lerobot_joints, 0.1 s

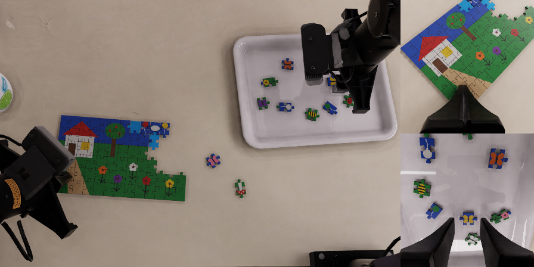R joints 2 116 -61 0 44 -92, 334 -294 28, 0 0 -100, 100 5 0, 33. L joints -50 84 -7 0 -14 0, 149 136 15, 34 -41 -85, -74 -67 3, 0. Camera -6 4 836, 28 -9 -96, 2 -100 9
{"right_j1.pos": 2.3, "right_j2.pos": 116.1, "right_j3.pos": -61.4, "right_j4.pos": -0.2, "right_j5.pos": 43.7, "right_j6.pos": -92.4, "right_grip.pos": 33, "left_j1.pos": -50.4, "left_j2.pos": 84.0, "left_j3.pos": -7.3, "left_j4.pos": -0.1, "left_j5.pos": -13.7, "left_j6.pos": 0.0, "left_grip.pos": 0}

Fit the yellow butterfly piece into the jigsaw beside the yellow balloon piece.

{"right_j1.pos": 2.1, "right_j2.pos": 117.5, "right_j3.pos": -60.9, "right_j4.pos": -0.2, "right_j5.pos": 41.7, "right_j6.pos": -93.0, "right_grip.pos": 33, "left_j1.pos": -49.4, "left_j2.pos": 84.2, "left_j3.pos": -7.1, "left_j4.pos": 3.7, "left_j5.pos": -12.1, "left_j6.pos": -3.1, "left_grip.pos": 0}
